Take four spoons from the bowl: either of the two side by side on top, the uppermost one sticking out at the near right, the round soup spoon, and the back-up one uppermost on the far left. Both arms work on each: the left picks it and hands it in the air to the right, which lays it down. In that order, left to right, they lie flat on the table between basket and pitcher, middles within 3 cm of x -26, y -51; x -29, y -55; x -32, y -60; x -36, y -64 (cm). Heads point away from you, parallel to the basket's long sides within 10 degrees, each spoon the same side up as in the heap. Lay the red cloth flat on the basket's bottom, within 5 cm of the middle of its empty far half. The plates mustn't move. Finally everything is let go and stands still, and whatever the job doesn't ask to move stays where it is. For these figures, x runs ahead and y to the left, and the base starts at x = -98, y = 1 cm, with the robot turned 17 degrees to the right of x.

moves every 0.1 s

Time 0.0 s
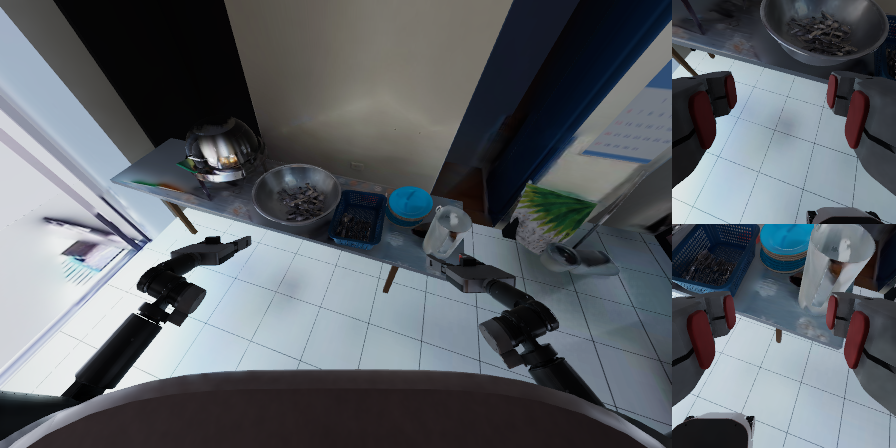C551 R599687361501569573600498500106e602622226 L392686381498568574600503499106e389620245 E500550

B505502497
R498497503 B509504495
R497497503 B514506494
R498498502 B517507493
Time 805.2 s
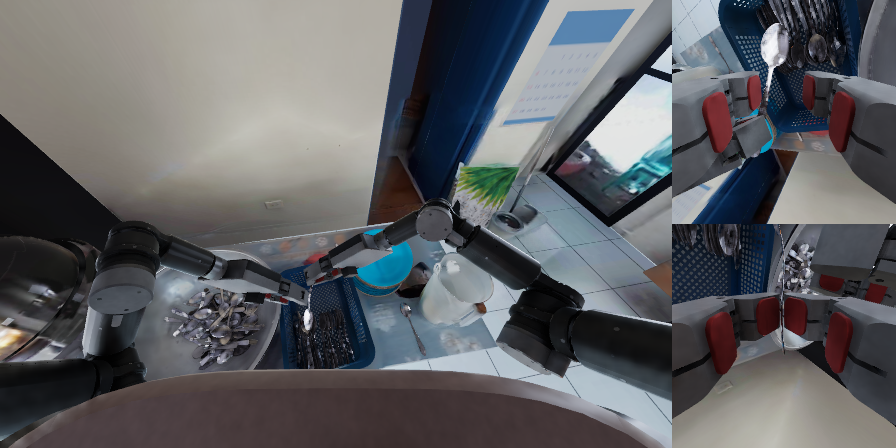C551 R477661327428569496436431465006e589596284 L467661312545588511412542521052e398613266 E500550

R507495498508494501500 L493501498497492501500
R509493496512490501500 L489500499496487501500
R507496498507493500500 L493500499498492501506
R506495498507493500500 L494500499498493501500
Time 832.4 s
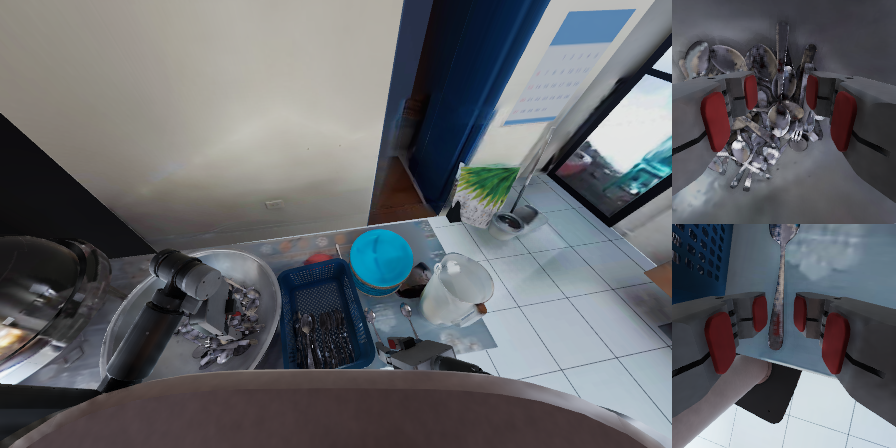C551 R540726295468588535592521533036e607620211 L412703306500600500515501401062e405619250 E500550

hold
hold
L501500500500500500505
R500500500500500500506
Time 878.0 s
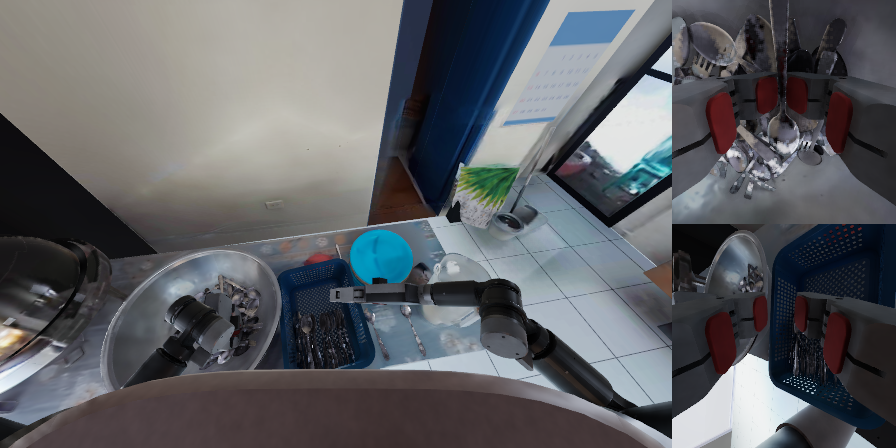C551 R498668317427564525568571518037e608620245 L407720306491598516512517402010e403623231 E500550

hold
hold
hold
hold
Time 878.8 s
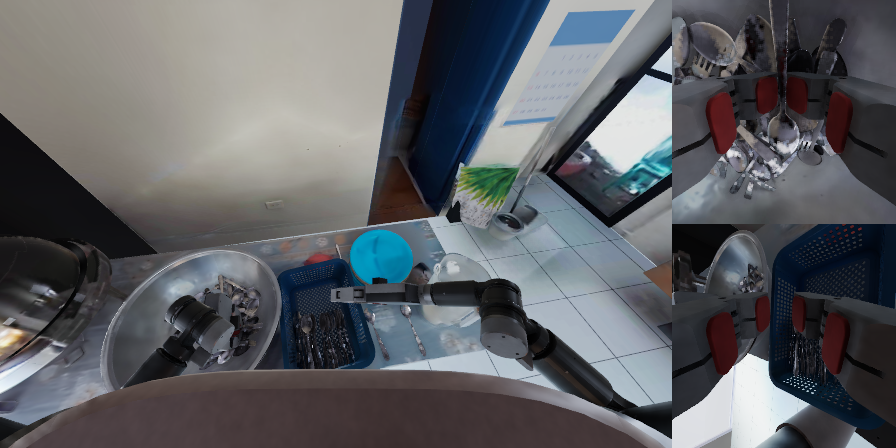C551 R498668317427564525568571518032e608620245 L407720306491598516512517402010e403623231 E500550

hold
hold
hold
hold
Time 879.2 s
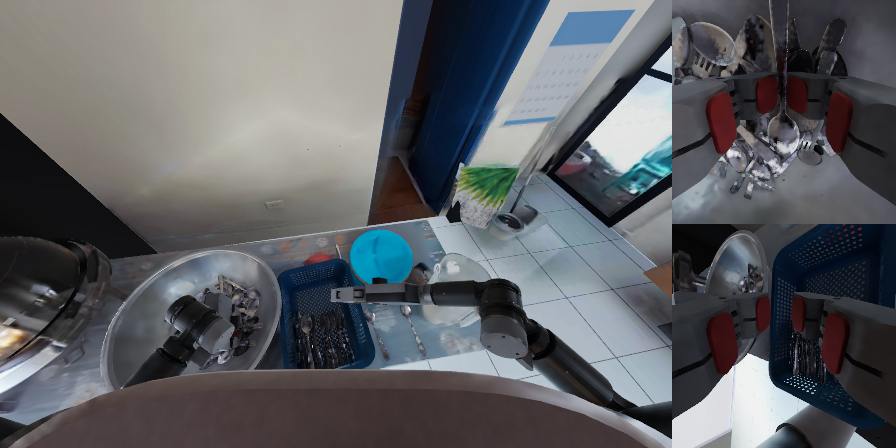C551 R498668317427564525568571518030e608620245 L407720306491598516512517402010e403623231 E500550

R500499500500500500505
hold
hold
hold
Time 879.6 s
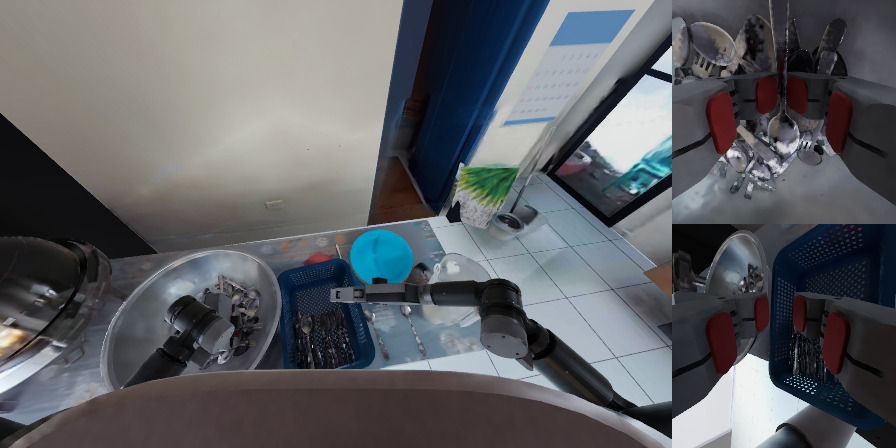C551 R498668317427564525568571518035e608620245 L407720306491598516512517402010e403623231 E500550

hold
hold
hold
R500499500500500500506
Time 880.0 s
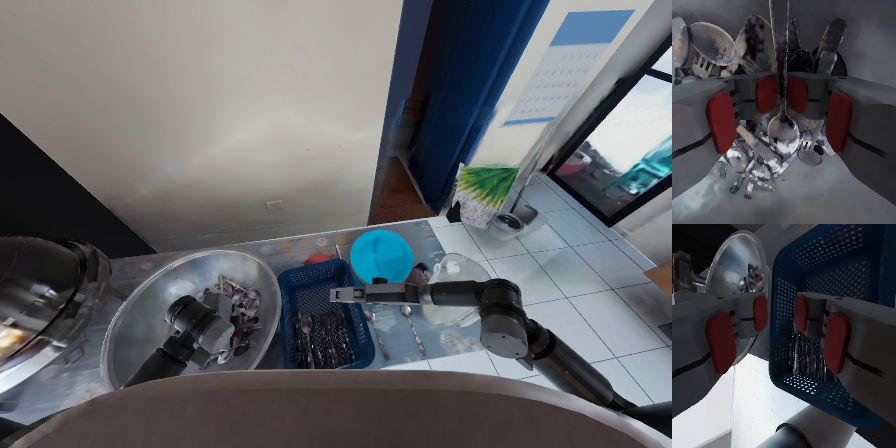C551 R498668317427564525568571518036e608620245 L407720306491598516512517402010e403623231 E500550

hold
hold
hold
hold
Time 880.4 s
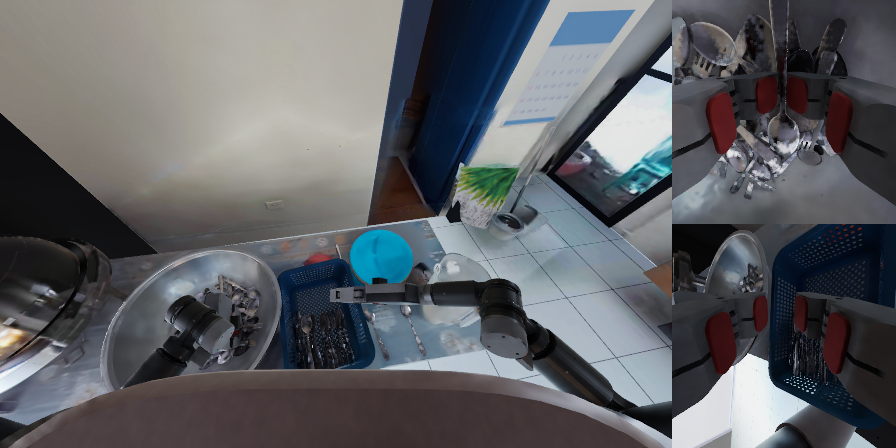C551 R498668316427564525568571518033e608620245 L407720306491598516512517402010e403623231 E500550

hold
hold
hold
hold
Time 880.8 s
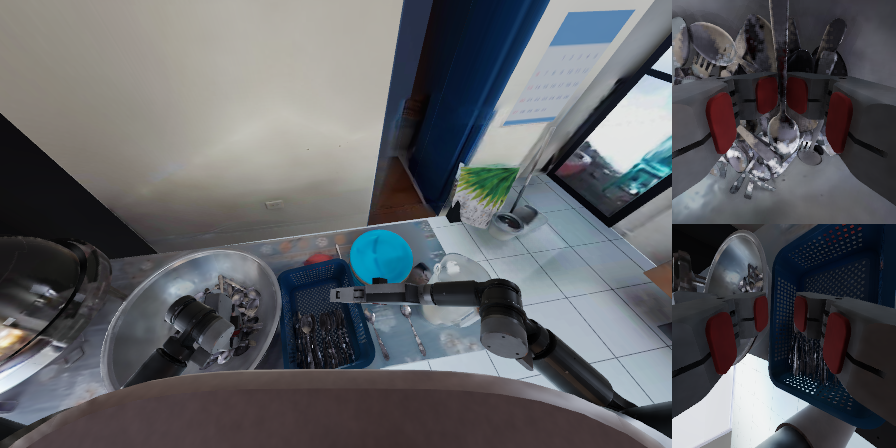C551 R498668316427564524569570518032e608620245 L407720306491598516512517402010e403623231 E500550

hold
R500500500500500500506
hold
hold
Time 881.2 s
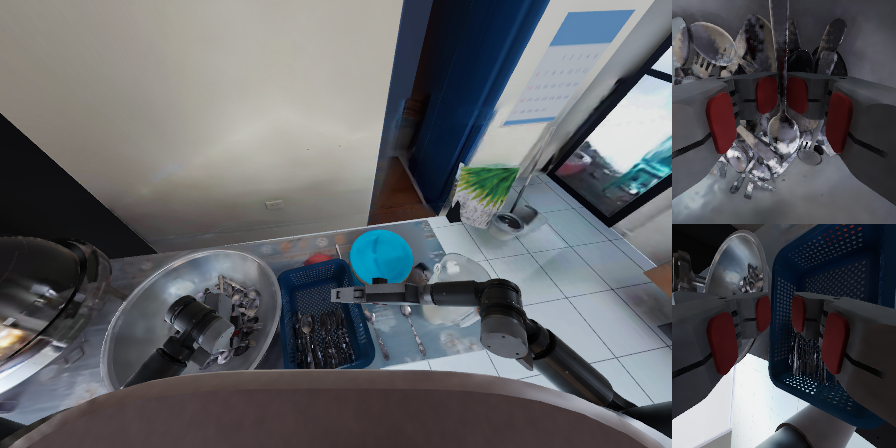C551 R498668316427564524569570518033e608620245 L407720306491598516512517402010e403623231 E500550

hold
hold
hold
hold
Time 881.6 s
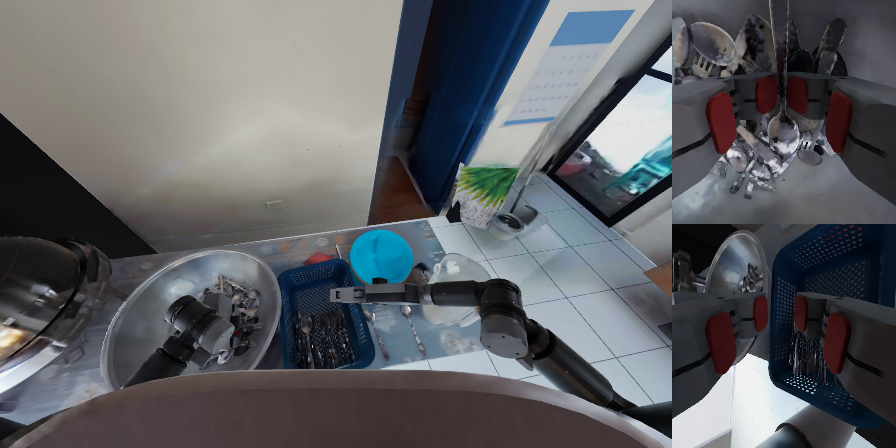C551 R498668316427564524569570518036e608620245 L407720306491598516512517402010e403623231 E500550

hold
hold
hold
hold
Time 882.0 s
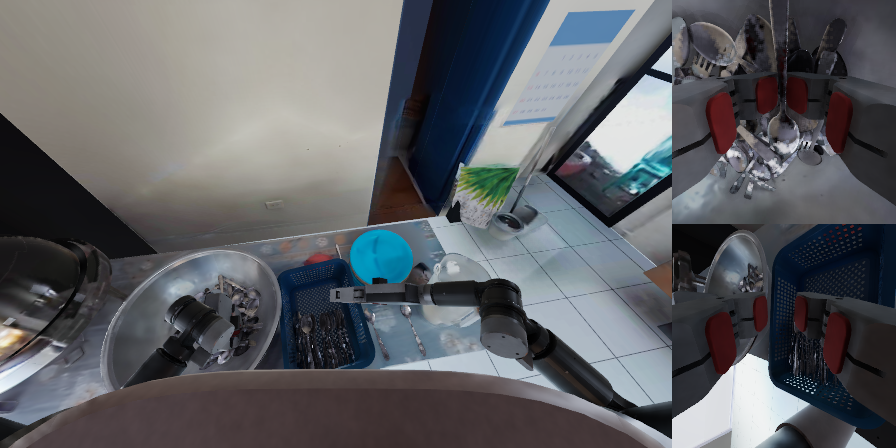C551 R498668316427564524569570518034e608620245 L407720306491598516512517402010e403623231 E500550

hold
hold
R500499500500500500506
hold
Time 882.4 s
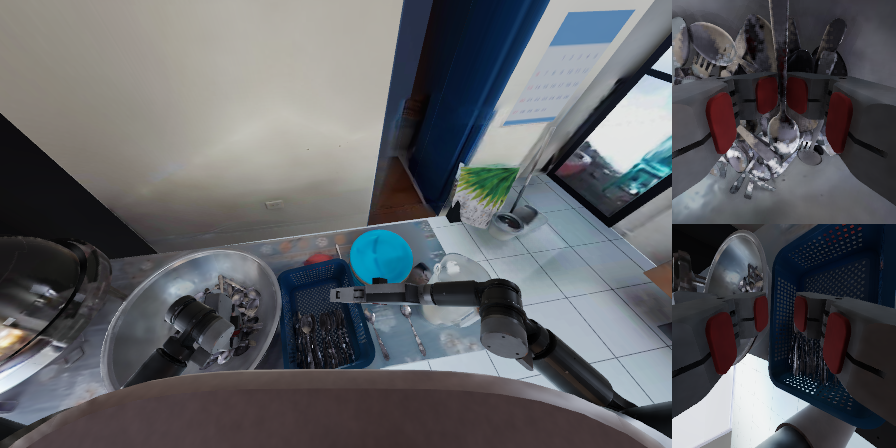C551 R498668316427564524569571518033e608620245 L407720306491598516512517402010e403623231 E500550

hold
R500500500500500500505
hold
hold
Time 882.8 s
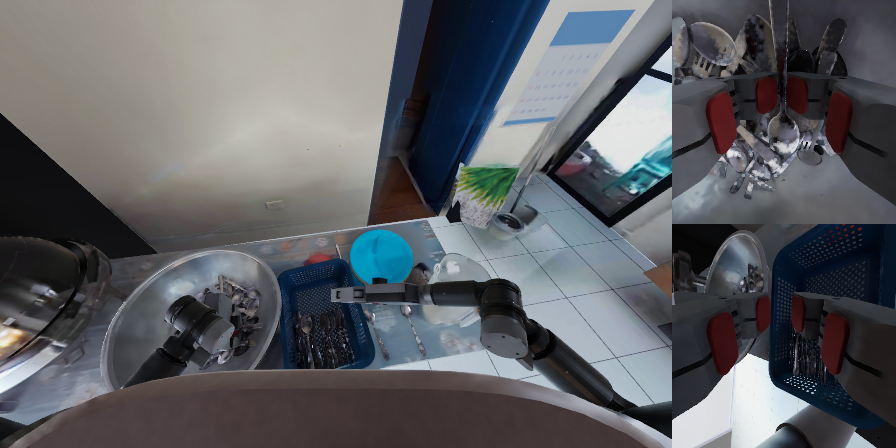C551 R498668316427564525568571518032e608620245 L407720306491598516512517402010e403623231 E500550

hold
hold
hold
hold
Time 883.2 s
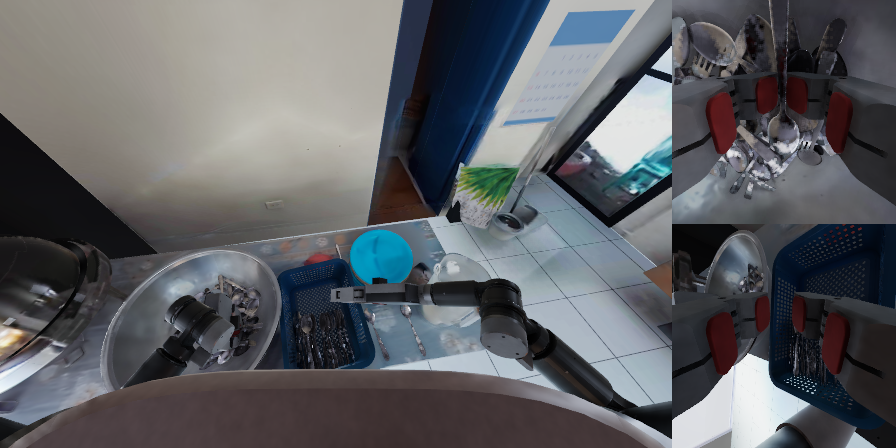C551 R498668316427564525568571518031e608620245 L407720306491598516512517402010e403623231 E500550

hold
hold
hold
R500499500500500500506
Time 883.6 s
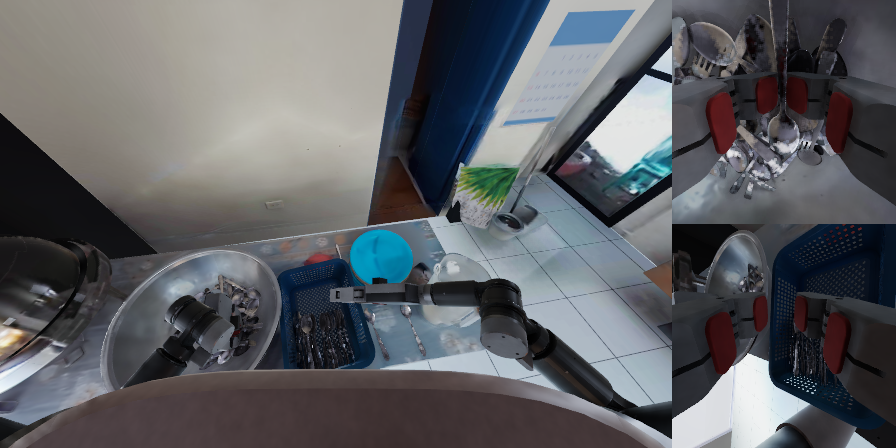C551 R498668316427564525568571518036e608620245 L407720306491598516512517402010e403623231 E500550

hold
hold
hold
hold
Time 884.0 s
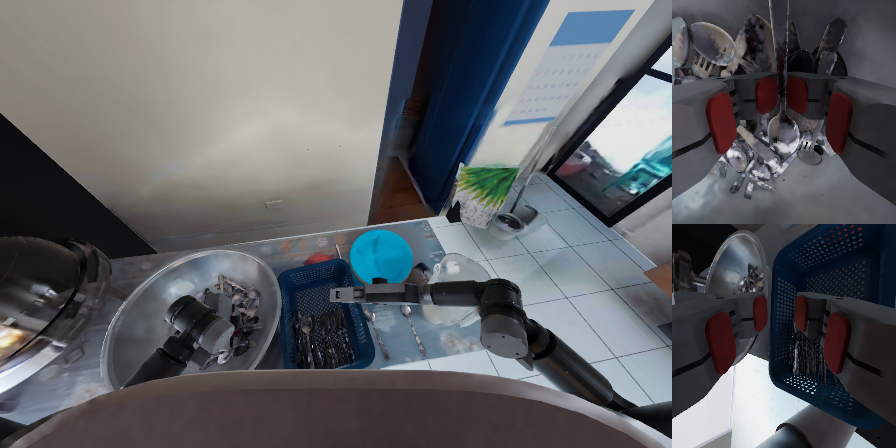C551 R498668316427564525568571518037e608620245 L407720306491598516512517402010e403623231 E500550

hold
hold
hold
hold
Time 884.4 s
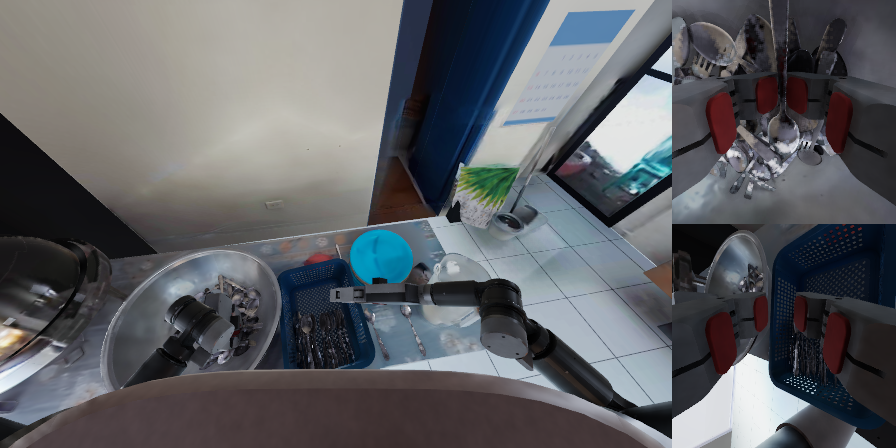C551 R498668316427564525568571518032e608620245 L407720306491598516512517402010e403623231 E500550

hold
R500500500500500500505
hold
hold
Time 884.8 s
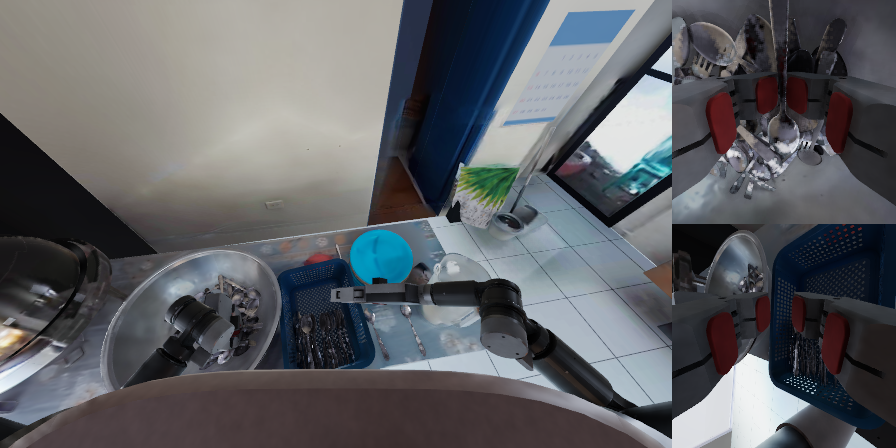C551 R498668316427564525568571518030e608620245 L407720306491598516512517402010e403623231 E500550

hold
hold
hold
hold
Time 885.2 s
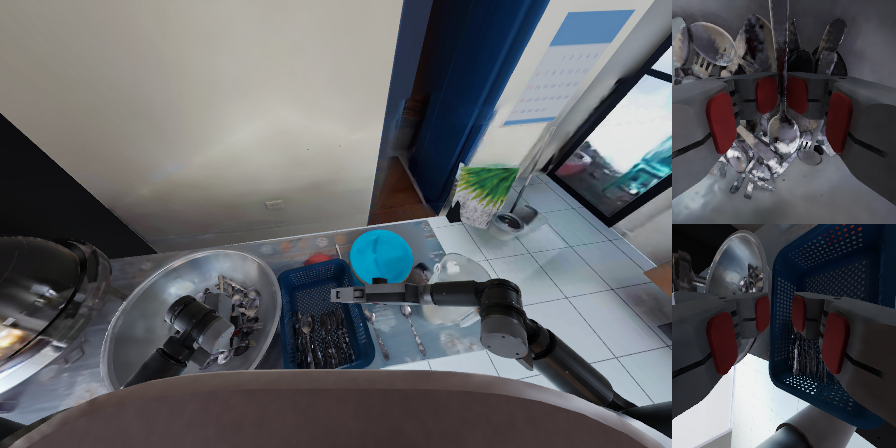C551 R498668316427564525568571518031e608620245 L407720306491598516512517402010e403623231 E500550

R500499500500500500505
hold
hold
R500499500500500500506
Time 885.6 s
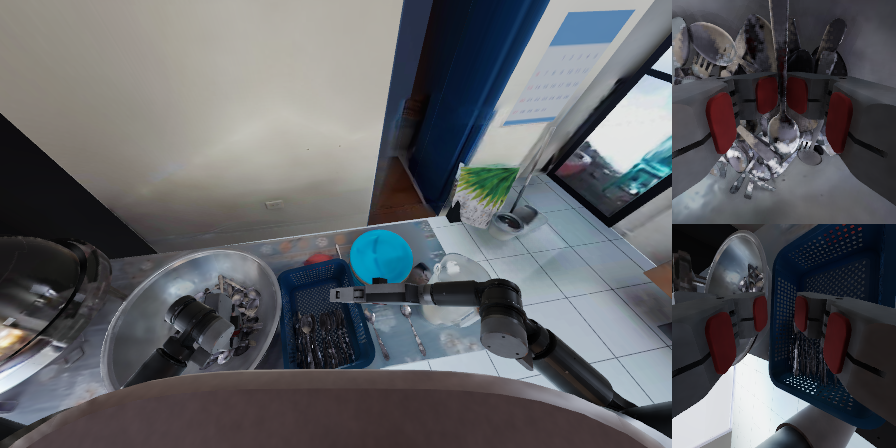C551 R498668316427564525568571518036e608620245 L407720306491598516512517402010e403623231 E500550

hold
hold
R500500500500500500505
hold
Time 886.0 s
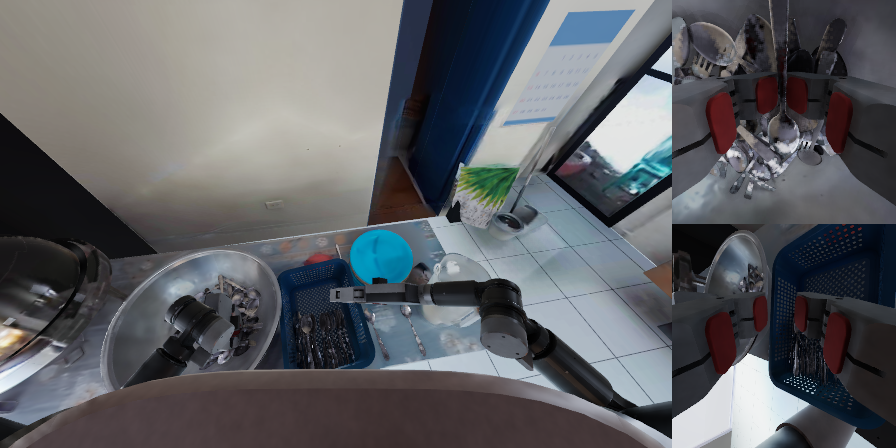C551 R498668317427564525568571518034e608620245 L407720306491598516512517402010e403623231 E500550

hold
hold
hold
hold
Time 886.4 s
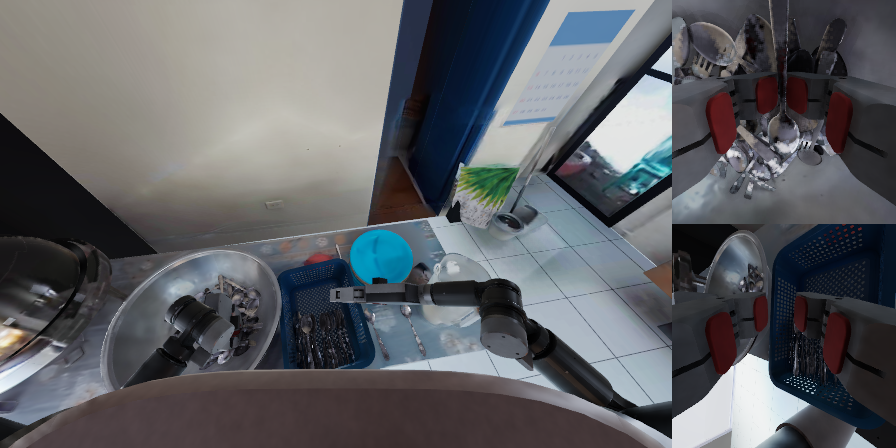C551 R498668317427564525568571518033e608620245 L407720306491598516512517402010e403623231 E500550

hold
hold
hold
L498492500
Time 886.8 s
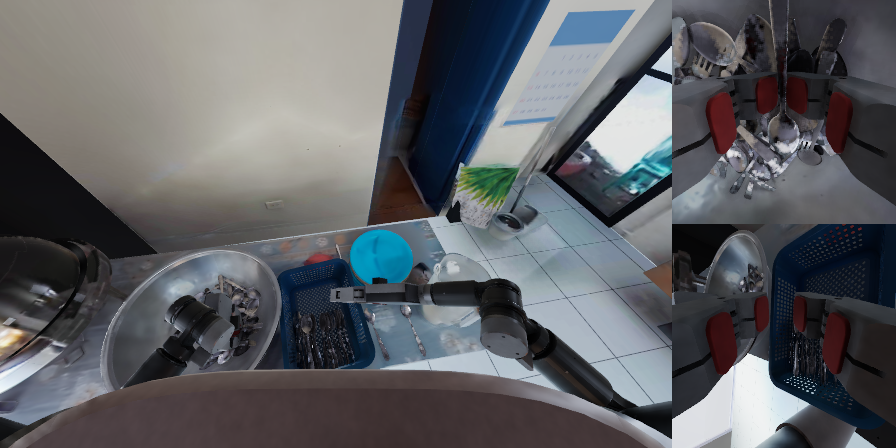C551 R498668317427564525568571518034e608620245 L407720306491598516512517402010e403623231 E500550

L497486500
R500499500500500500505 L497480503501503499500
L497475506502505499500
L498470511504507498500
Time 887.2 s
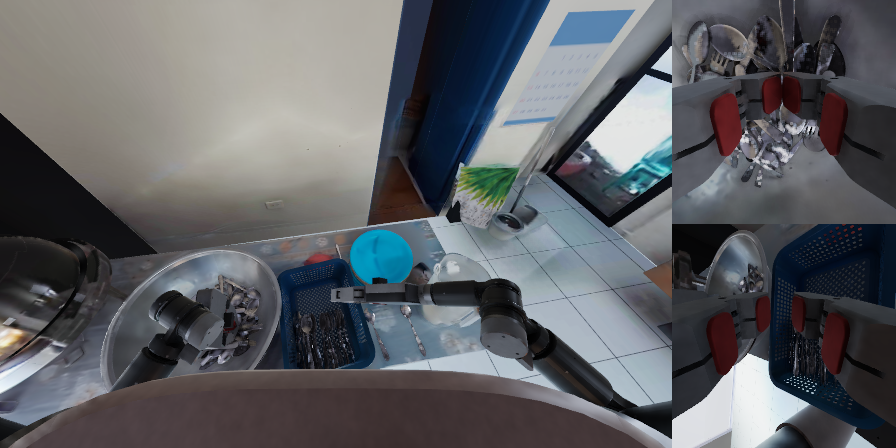C551 R498668317427564525568571518032e608620245 L405710307493598519507519402010e401623232 E500550

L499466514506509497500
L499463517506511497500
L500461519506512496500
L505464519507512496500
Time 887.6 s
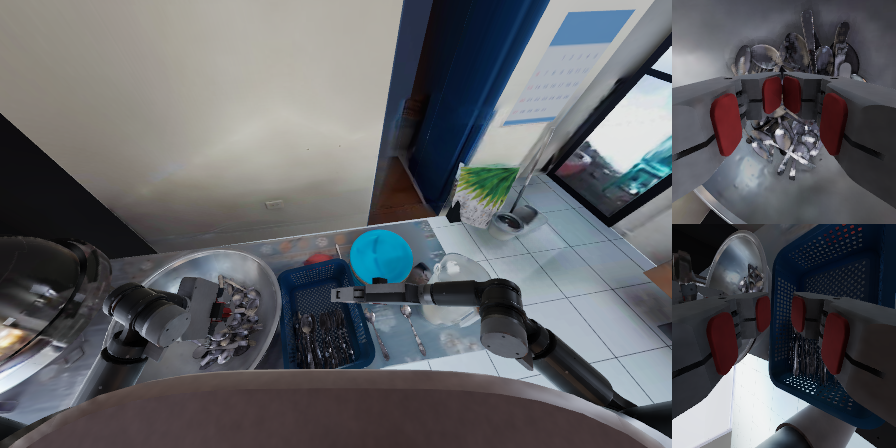C551 R498668317427564525568571518033e608620245 L406694314502596528491528404010e396623233 E500550

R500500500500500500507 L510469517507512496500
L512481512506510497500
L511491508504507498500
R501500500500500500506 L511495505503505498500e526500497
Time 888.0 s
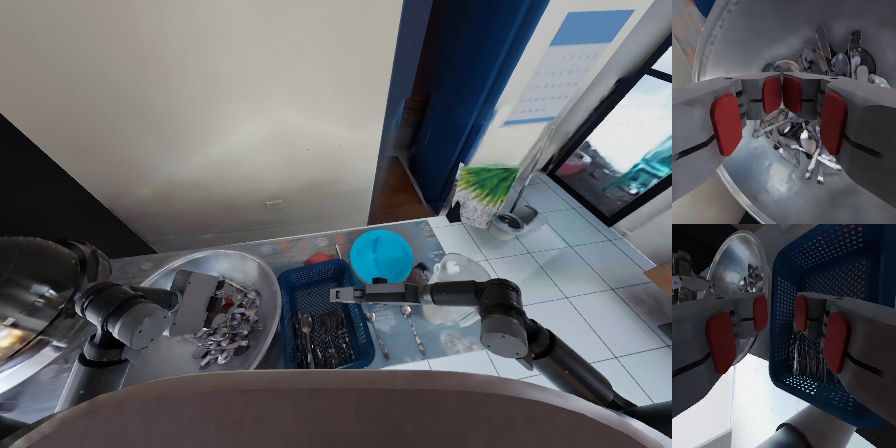C551 R498668316427564524568571518037e608620245 L411687319510594534479535409010e397623234 E500550

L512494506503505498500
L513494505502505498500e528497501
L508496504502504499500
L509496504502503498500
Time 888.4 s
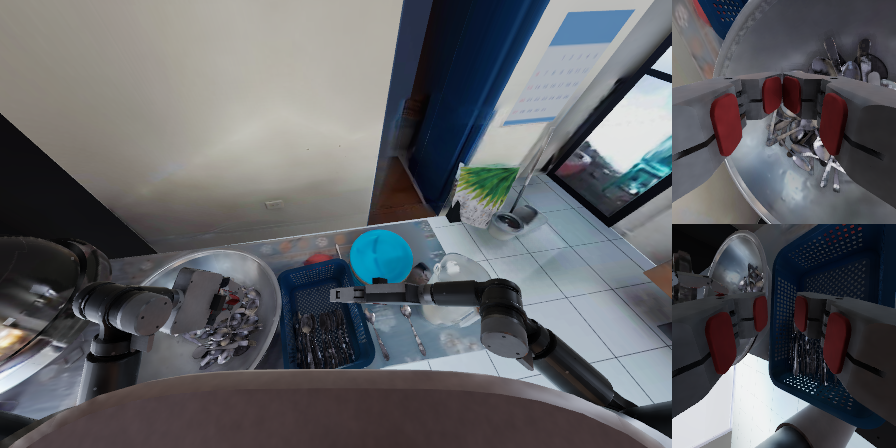C551 R498668316427564524568571518036e609620245 L415685321514592536474539412010e407622234 E500550

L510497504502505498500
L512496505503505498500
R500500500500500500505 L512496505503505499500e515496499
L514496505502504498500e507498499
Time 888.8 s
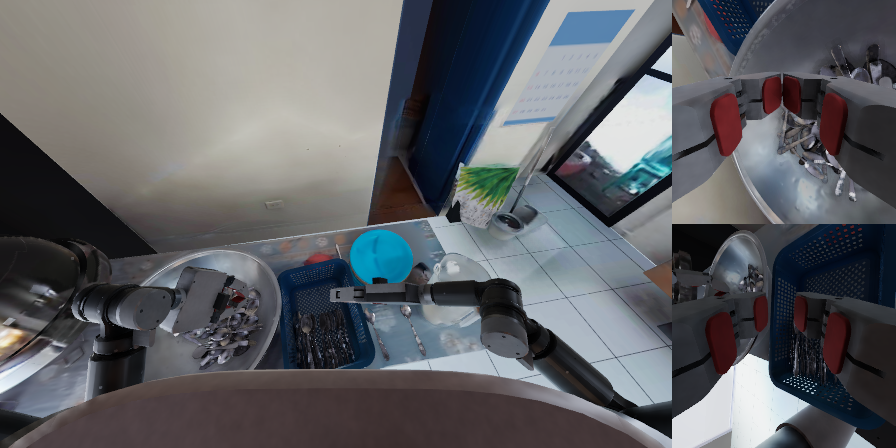C551 R498668317427564525568571519032e609620245 L420684323520590539467543416010e414621233 E500550

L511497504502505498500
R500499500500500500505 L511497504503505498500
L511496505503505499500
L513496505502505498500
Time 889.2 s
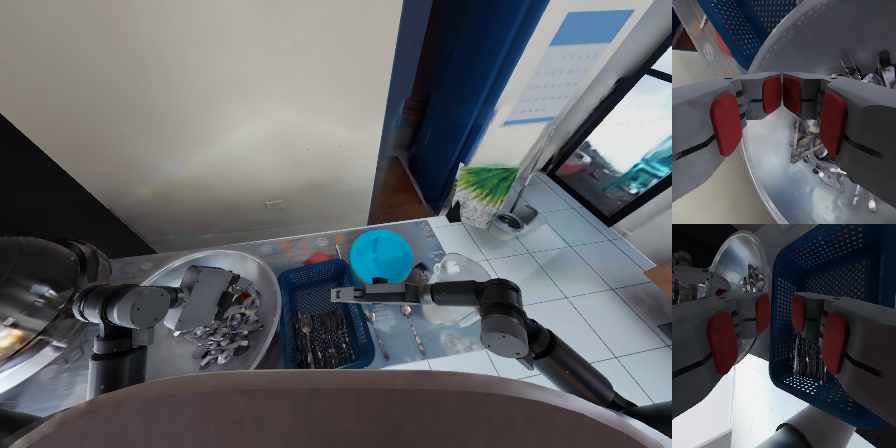C551 R498668317427564525568571519032e609620245 L425683325525588540462547420010e415620233 E500550

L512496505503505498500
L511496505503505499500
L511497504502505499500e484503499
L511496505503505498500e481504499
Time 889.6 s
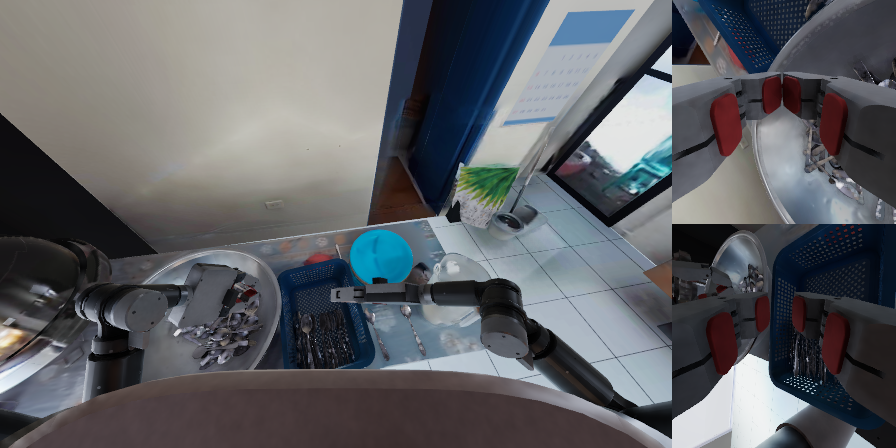C551 R498668317427564525568571519034e609620245 L431681328530586542457552426010e412621233 E500550

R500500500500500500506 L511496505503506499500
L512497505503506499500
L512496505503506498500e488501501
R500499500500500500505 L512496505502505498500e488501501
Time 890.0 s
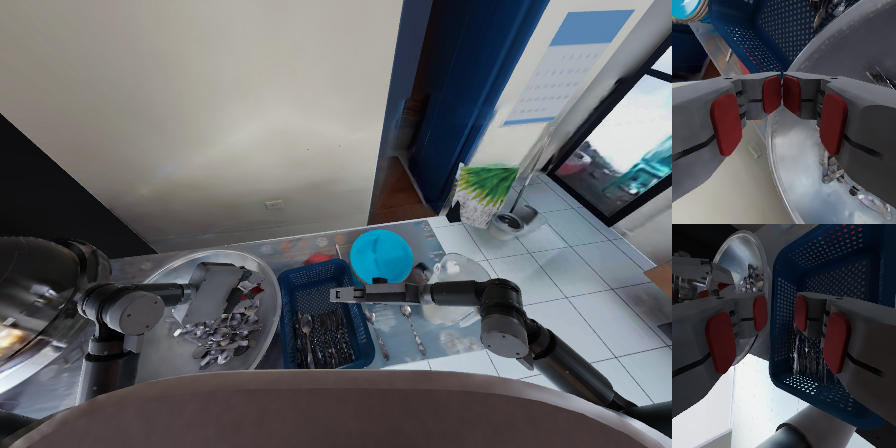C551 R498668317427564524568571519035e609620245 L436680329536583542452556432010e408622233 E500550

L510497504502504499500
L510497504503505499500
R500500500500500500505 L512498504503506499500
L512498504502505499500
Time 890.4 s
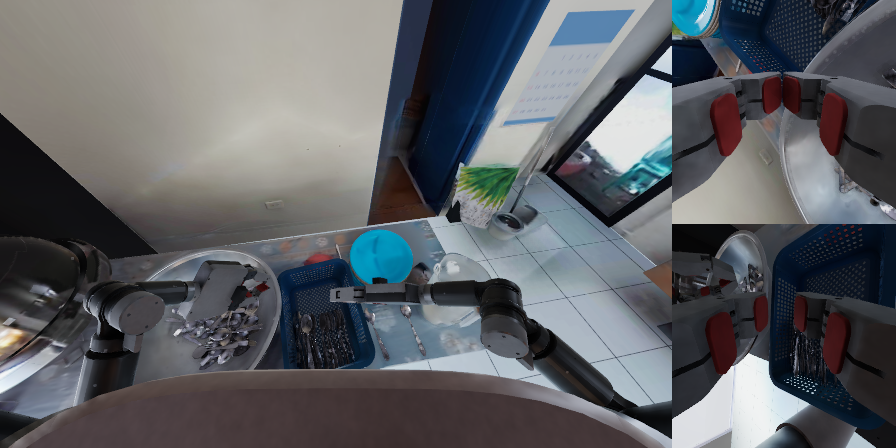C551 R498668317427564524568571519033e609620245 L441679331541581543448559438010e406622234 E500550

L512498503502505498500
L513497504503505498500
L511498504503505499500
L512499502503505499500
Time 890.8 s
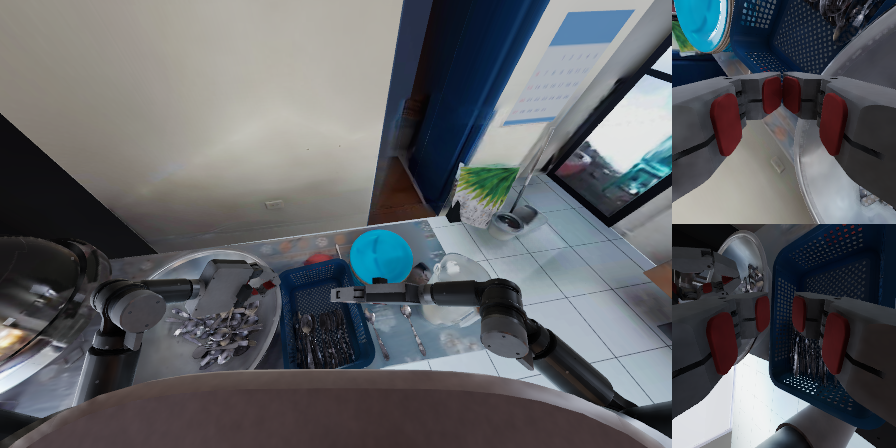C551 R498668317427564524568571519032e609620245 L446678333546578543445563445010e404622234 E500550

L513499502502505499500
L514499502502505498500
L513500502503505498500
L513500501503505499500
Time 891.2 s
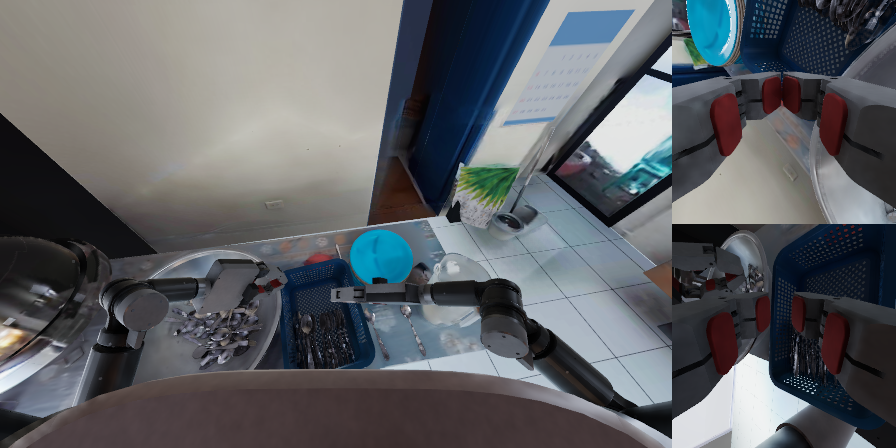C551 R498668317427564524568571519033e609620245 L452677334551575542443567452010e403622235 E500550

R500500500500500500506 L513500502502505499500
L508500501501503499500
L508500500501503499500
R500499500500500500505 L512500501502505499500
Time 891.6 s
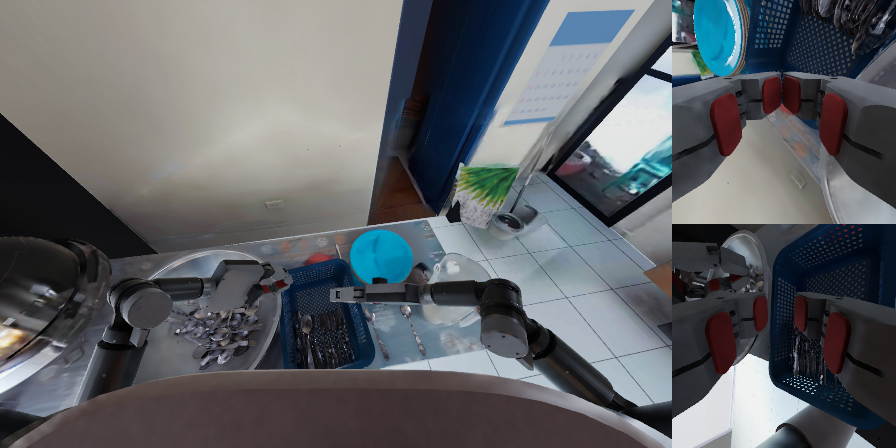C551 R498668317427564525568571519036e609620245 L456678334555573541441568456010e402622235 E500550

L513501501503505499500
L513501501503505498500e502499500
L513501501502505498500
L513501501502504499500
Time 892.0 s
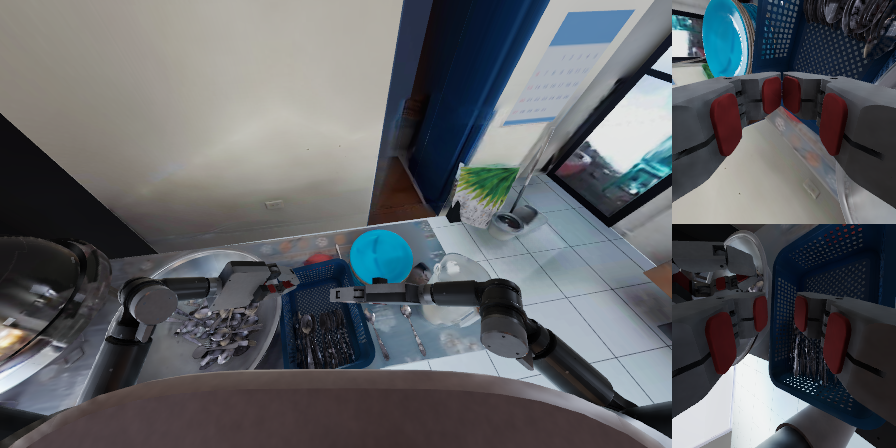C551 R498668317427564524568571519034e609620245 L463679334560570539440571464010e402622236 E500550

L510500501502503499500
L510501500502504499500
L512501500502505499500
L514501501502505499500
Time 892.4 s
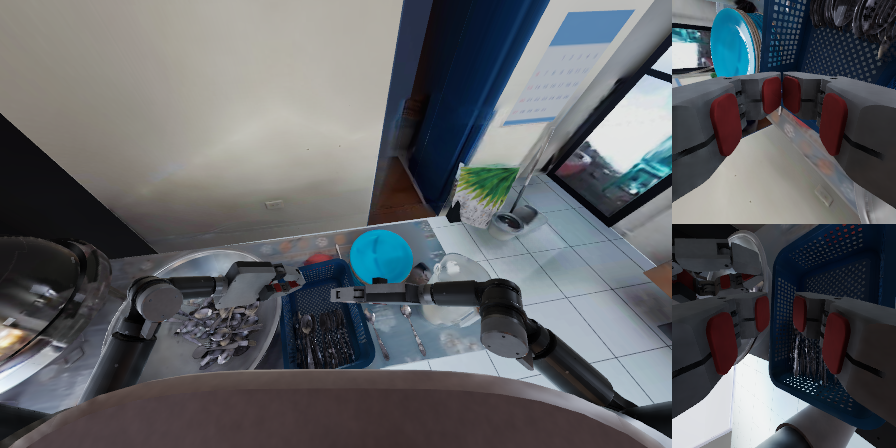C551 R498668317427564524568571519032e609620245 L468679335563568537439573471010e401622237 E500550

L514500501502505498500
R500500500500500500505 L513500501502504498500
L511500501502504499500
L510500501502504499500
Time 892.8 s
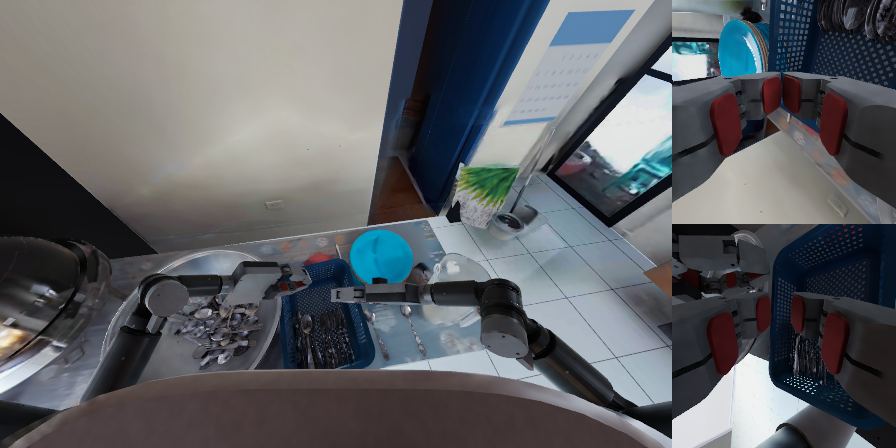C551 R498668317427564524568571519033e609620245 L473679335567565535439576477010e400622239 E500550

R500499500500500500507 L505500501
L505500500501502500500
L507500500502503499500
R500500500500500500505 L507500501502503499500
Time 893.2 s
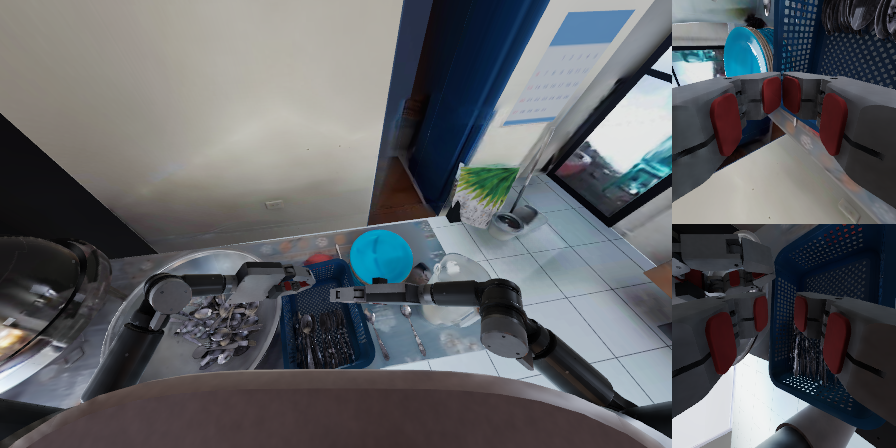C551 R498668317427564524568571519036e609620245 L476679335569564534439577481010e399622241 E500550

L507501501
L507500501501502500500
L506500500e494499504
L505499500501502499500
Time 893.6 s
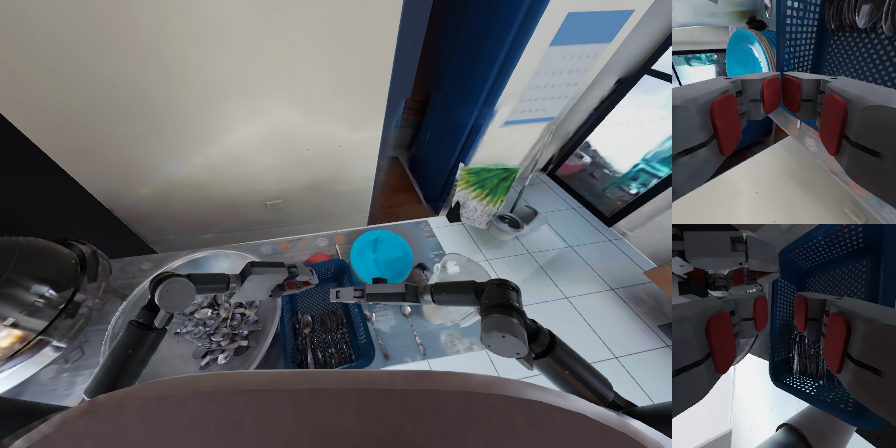C551 R498668317427564524568571519033e609620245 L479680335571563533439577484010e398621242 E500550

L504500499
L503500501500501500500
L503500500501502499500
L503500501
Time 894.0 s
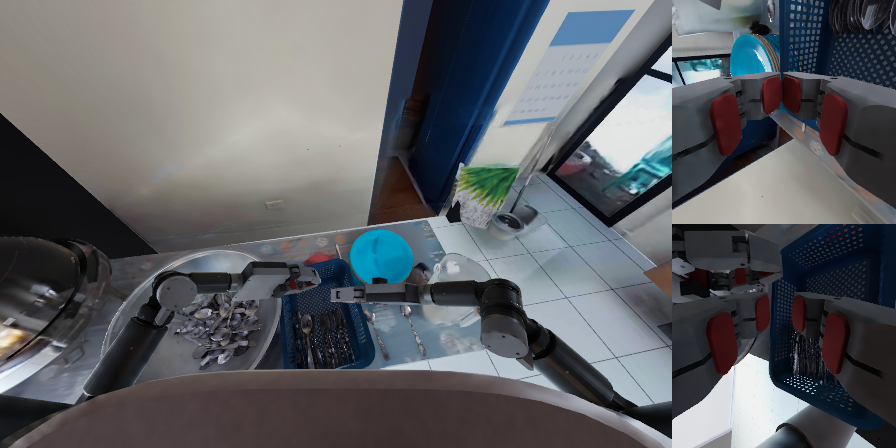C551 R498668317427564524568571519031e609620245 L481680335572561532439578487010e397621243 E500550

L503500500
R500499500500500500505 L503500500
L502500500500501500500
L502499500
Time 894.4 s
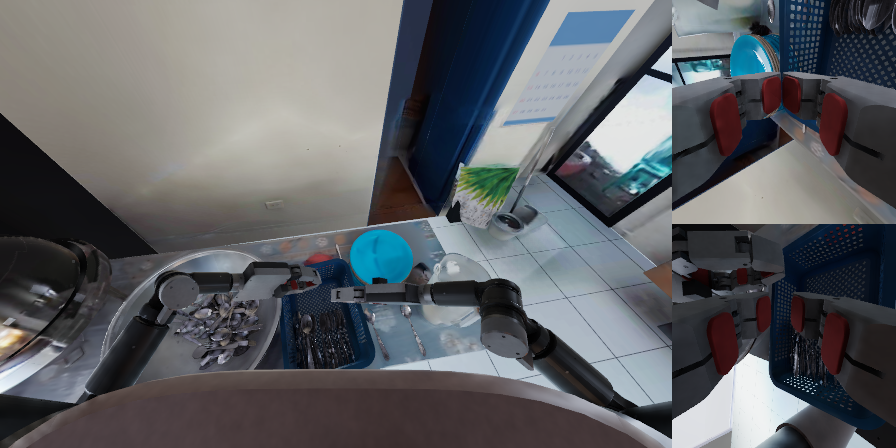C551 R498668317427564524568571519032e609620245 L481680336573561531439578487010e397621244 E500550

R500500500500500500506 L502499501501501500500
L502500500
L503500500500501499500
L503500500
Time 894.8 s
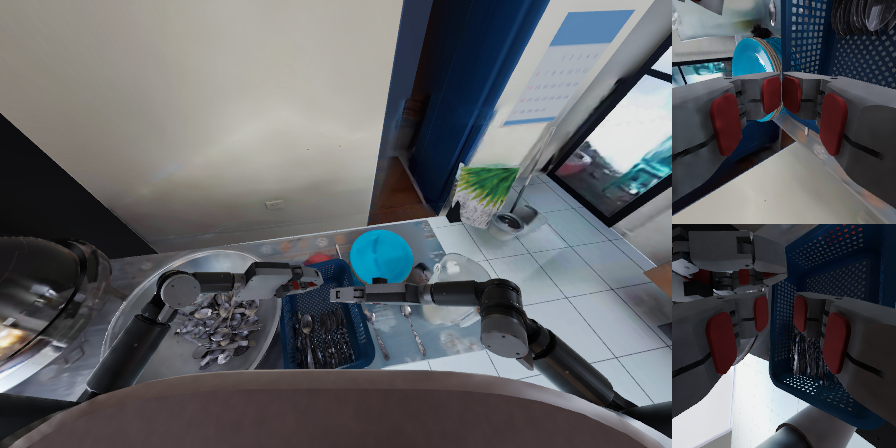C551 R498668317427564524568571519036e609620245 L483680335574561530440579489010e397621244 E500550

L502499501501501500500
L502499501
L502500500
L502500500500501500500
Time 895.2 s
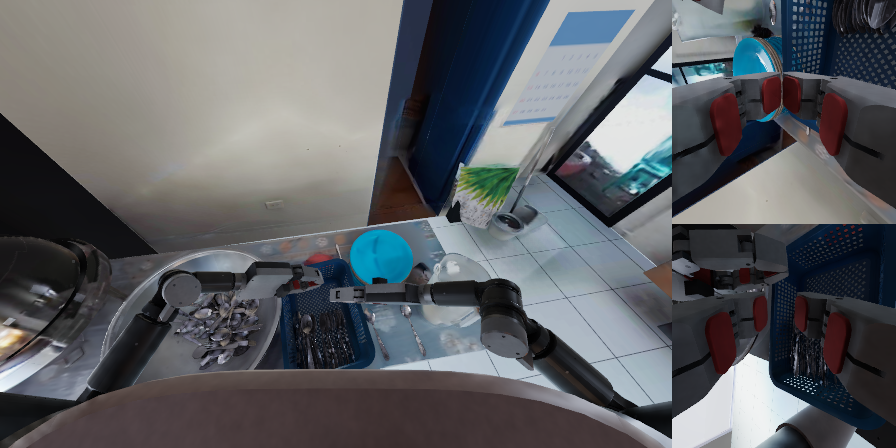C551 R498668317427564524568571519035e609620245 L483680336574560530439579490010e397621245 E500550

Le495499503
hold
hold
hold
